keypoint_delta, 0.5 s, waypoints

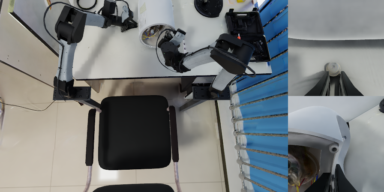R 126 754 512, -3 19 98, 87 49 -7, 7. L -57 867 652, 90 42 9, 10 0 -99, 16. Camera 879, 0 98 22, 100 0 0

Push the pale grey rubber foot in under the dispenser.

R500500500506503499494497500 L525504500500495506502494489
